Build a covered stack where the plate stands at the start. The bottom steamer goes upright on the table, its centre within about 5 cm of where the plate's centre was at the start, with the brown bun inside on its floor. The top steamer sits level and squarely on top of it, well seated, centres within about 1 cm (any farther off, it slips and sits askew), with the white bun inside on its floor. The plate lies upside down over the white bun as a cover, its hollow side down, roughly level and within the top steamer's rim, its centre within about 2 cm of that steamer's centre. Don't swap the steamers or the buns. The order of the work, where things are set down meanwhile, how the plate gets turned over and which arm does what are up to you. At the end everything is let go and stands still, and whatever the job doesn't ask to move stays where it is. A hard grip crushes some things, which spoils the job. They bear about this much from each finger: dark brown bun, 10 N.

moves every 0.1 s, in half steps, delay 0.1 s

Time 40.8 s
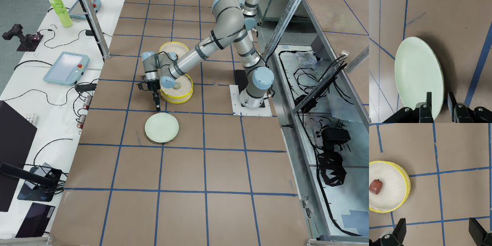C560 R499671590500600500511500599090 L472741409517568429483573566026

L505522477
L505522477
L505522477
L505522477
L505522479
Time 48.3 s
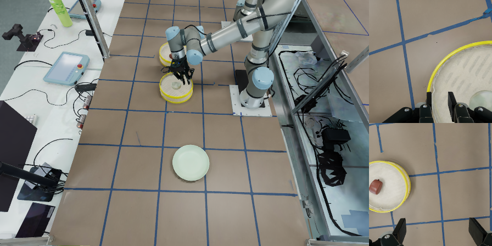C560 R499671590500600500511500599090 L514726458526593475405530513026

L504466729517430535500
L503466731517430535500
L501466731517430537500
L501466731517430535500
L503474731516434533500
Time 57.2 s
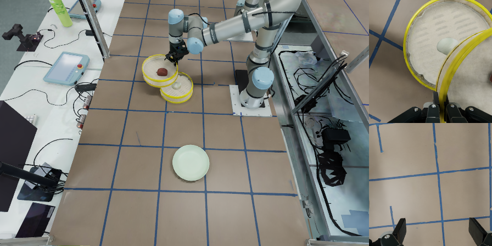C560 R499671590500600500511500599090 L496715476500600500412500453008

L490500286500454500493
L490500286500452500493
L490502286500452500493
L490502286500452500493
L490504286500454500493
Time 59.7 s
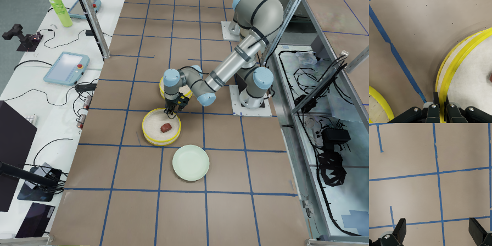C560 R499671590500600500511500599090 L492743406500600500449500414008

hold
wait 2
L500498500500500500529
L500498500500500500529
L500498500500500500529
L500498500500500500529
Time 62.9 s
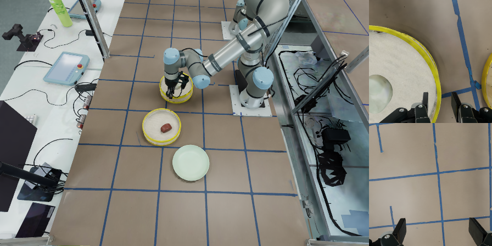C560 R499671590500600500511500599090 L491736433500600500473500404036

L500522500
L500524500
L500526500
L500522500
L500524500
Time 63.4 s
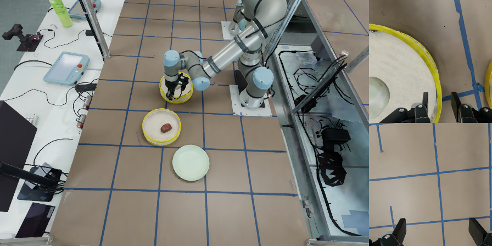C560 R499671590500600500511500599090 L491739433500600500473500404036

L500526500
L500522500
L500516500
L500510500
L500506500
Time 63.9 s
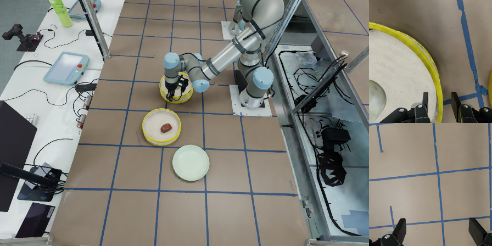C560 R499671590500600500511500599090 L491743433500600500473500404036

hold
hold
hold
hold
L500498500500500500464
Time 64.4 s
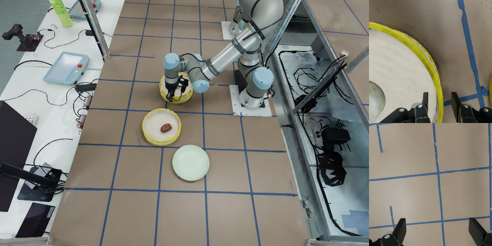C560 R499671590500600500511500599090 L491743433500600500473500404036

L500498500500500500464
L500498500500500500464
hold
L500498500500500500481
L498498500500500500493
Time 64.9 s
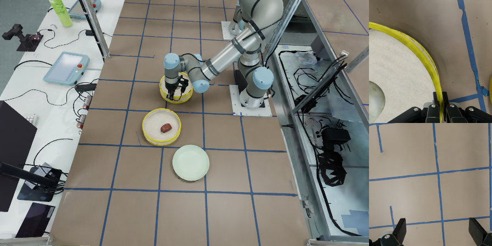C560 R499671590500600500511500599090 L491743433500600500473500404008

L498464500500500500493
L498430500500498500493
L500390470500486500493
L504362442500474500493
L509378392500452500493
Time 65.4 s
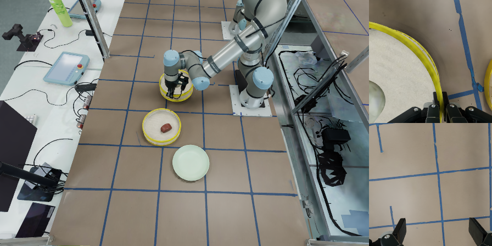C560 R499671590500600500511500599090 L491736433500600500474500403008

L513400350500436500493
L516428320500422502493
L516448300500414502493
L518460290500410502493
L518468286500408500493
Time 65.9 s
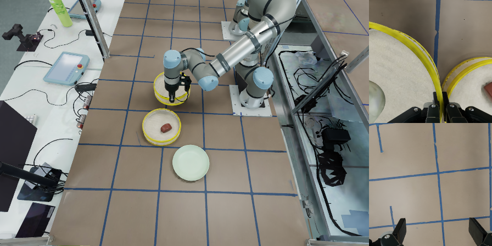C560 R499671590500600500511500599090 L493721408500600500511500401008

L519472284500406500493
L521474283500406500493
L519482297500412500493
L519488309500418500493
L514516357500438500493
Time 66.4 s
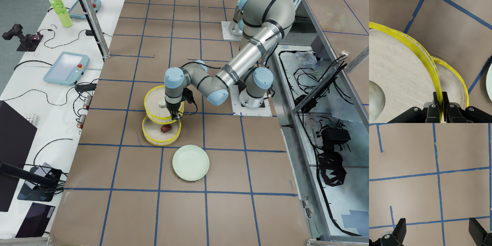C560 R499671590500600500511500599090 L495717377500600500555500417008

L510542400500458500493
L507542440500476500493
L503534468500486500493
L503522482500494500493
L501514492
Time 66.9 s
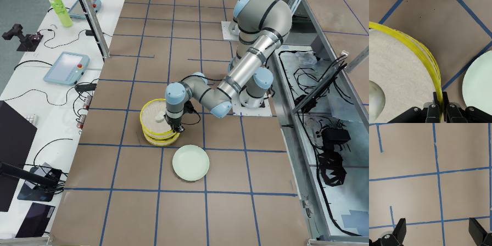C560 R499671590500600500511500599090 L496721365500600500569500428008

L501508496
L501506496
L500504498
hold
hold
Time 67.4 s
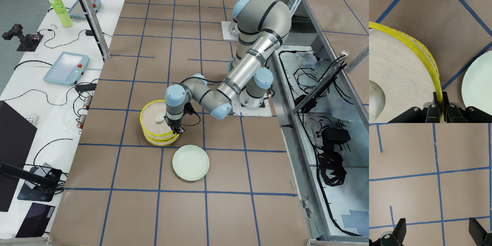C560 R499671590500600500511500599090 L497722364500600500569500428008

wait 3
L500508500
L502518500
L502524500
L502526500
L500526500
L500524500
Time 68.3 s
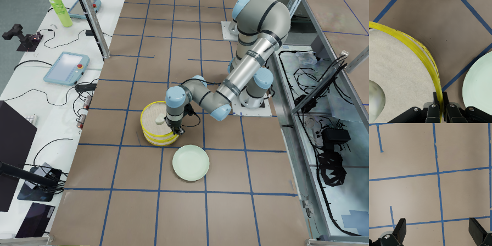C560 R499671590500600500511500599090 L497725364500600500570500428008

L500518500
L500512500
L500506500
hold
hold
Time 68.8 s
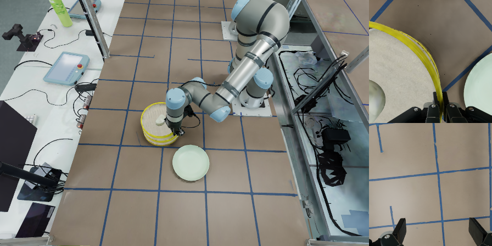C560 R499671590500600500511500599090 L497727364500600500570500428008

hold
hold
L500498500500500500529
L500498500500500500529
L500498500500500500529
L500498500500500500529
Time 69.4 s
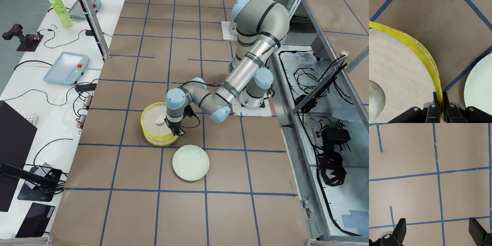C560 R499671590500600500511500599090 L497728364500600500569500428015

L500466500500500500514
L500434498
L521416467509504507500
L540410433520506515500
L565444396533512525500
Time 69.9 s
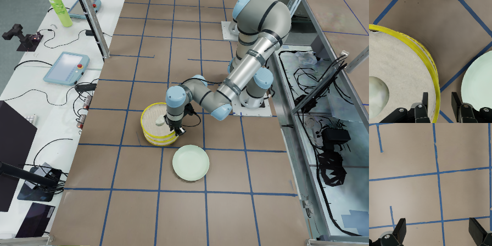C560 R499671590500600500511500599090 L498722363500600501569501428037

L584478367542514532500
L596510348547516537500
L602532339549518539500
L607544333551518540500
L607548329551518542500
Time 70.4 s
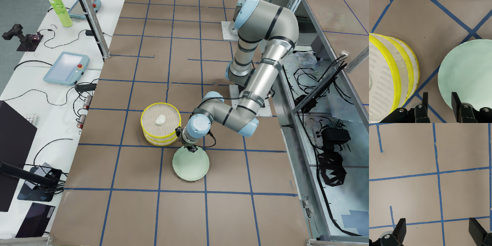C560 R499671590500600500511500599090 L511720341484595526560530426037

L610552328553518542500
L610552328553518542500
L609558332553518542500
L606564335551518542500
L582578378542514532500
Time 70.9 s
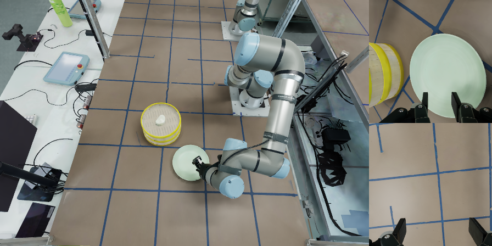C560 R499671590500600500511500599090 L527727316470580552543560433037

L556590419531510525500
L533574456518506515500
L515554480511504510500
L507532491505502505500
L503516496
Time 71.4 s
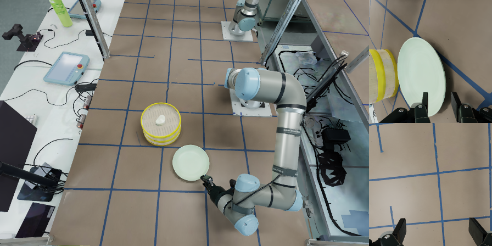C560 R499671590500600500511500599090 L534738306465569563534573440037

L500508498
L500504498
hold
hold
hold
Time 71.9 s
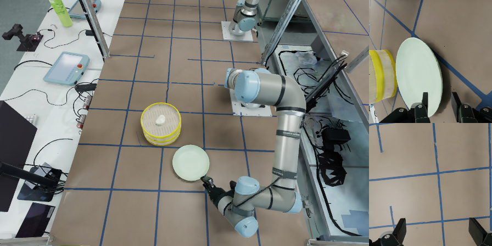C560 R499671590500600500511500599090 L534739305464568564533573440037

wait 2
L497504506500500500490
L494510511500500500490
L492514515500500500490
L489516519
L487516520
L485516520
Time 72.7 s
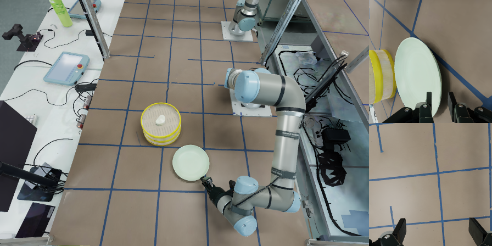C560 R499671590500600500511500599090 L534741307464568564533573441027

L485518522
L485518522
L485518522
L487518522
L487518522
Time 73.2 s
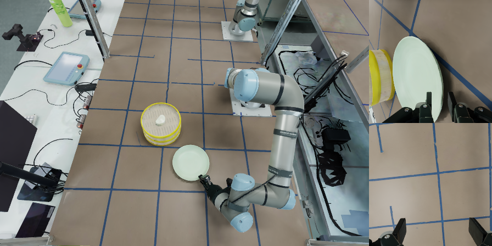C560 R499671590500600500511500599090 L532744310464568564533573441027

L487518520
L487518520
L487518520
L490512517
L492508513
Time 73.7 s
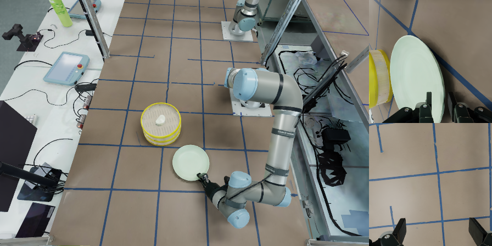C560 R499671590500600500511500599090 L530747313464568564533573441027

L495502507
L495500503
L496498501
L498498502
hold
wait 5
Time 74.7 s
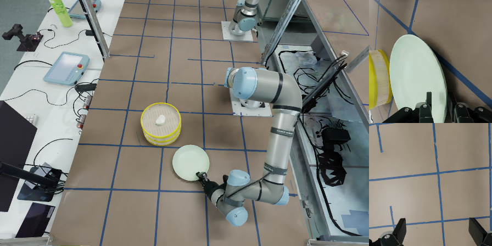C560 R499671590500600500511500599090 L529747314464568564533573440027

L500500500500500500474
L500500500500500500474
L500500500500500500474
hold
L500500500500500500491
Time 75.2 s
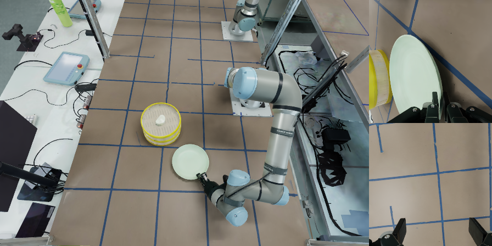C560 R499671590500600500511500599090 L529747314464568564533573440006

L500500500500500500494
L500466500500500500494
L500430502500500502494
L490380511498510516494
L483338520494520529494
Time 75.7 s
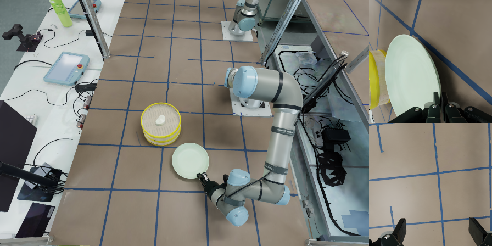C560 R499671590500600500511500599090 L529743314464568564533573440006

L466314540490540555494
L453302558485556579494
L441304572480568598494
L436308582476576612494
L431322587473576621494
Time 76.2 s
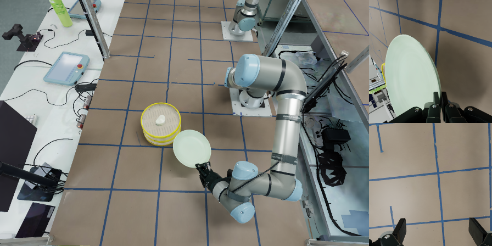C560 R499671590500600500511500599090 L524718320459560569496574433006

L429332589472574627494
L428348591469568633494
L428360591469564635494
L428376591466558639494
L426388590464554640494
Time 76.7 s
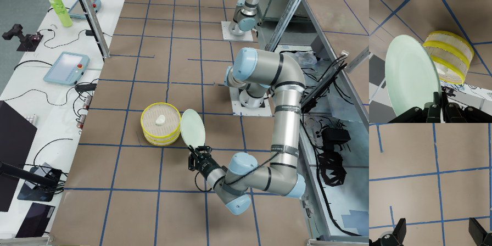C560 R499671590500600500511500599090 L514694334454542578431539439006

L426404592461546644494
L424418592461542648495
L424434592460534650495
L424448594460530654495
L422464594459522658495
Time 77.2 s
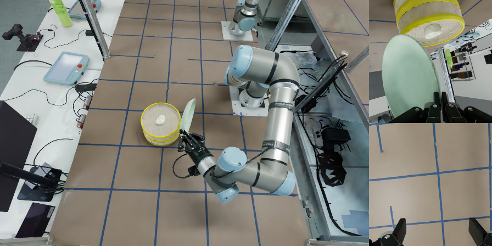C560 R499671590500600500511500599090 L504680347451523584414472457006

L422476596457518661495
L419492600456510665495
L419506602456504669495
L422512596459500662495
L426518592460498654495
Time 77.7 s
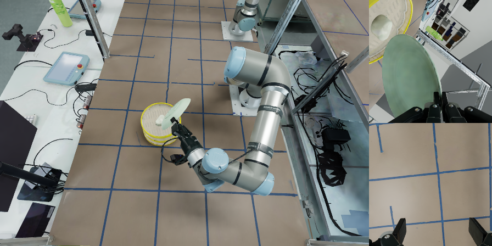C560 R499671590500600500511500599090 L494677359450503586450417474006

L441518572468496623495
L456514556476496594495
L468512538485496563495
L483508522493498535495
L490506511497498518495
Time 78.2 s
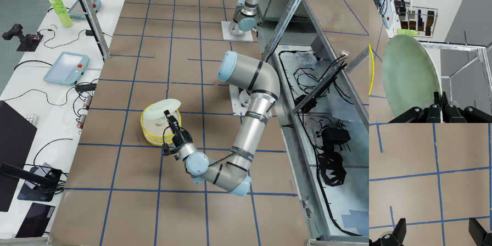C560 R499671590500600500511500599090 L487678368452487587503401487006

L495504503499500508495
hold
hold
hold
hold
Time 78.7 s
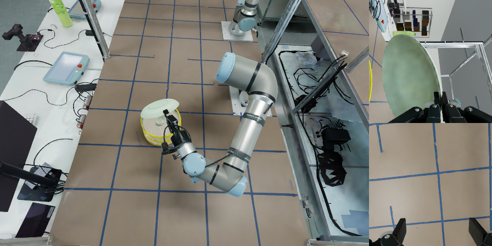C560 R499671590500600500511500599090 L486679369452486587507401488006

hold
hold
L499520504
L497540510
L494560513
L492574517500500498495
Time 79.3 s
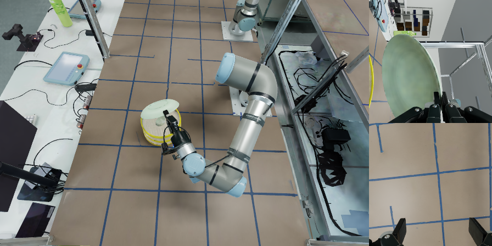C560 R499671590500600500511500599090 L486681369452486587507401488006

L492578517
L492580517
L492570515
L492560513
L494550511
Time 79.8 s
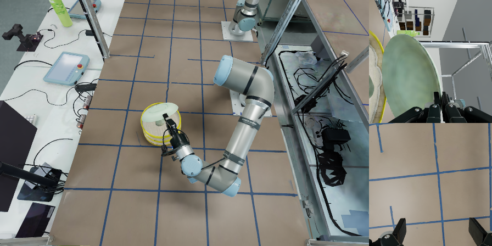C560 R499671590500600500511500599090 L485692371452486587506401488006

L495544509
L495532507
L497520506
L497512504
L498506502
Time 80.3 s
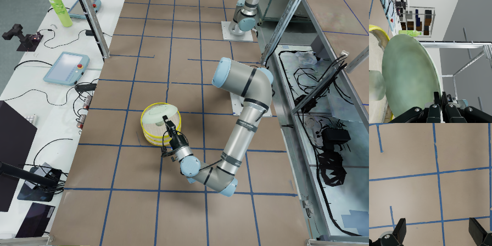C560 R499671590500600500511500599090 L484697373452486587506401488006

hold
hold
hold
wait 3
L505500495500500500540
L508500489500500500540
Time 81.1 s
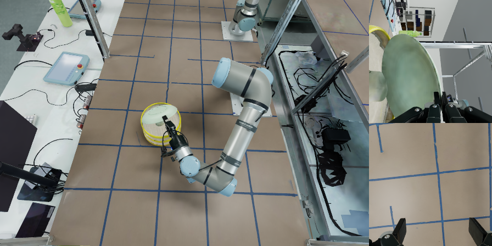C560 R499671590500600500511500599090 L484698373452486587506401488006

L510498483500500500540
L513498478500500500540
L514500476496500497540
L514504476493500495533
L508518483476500486525
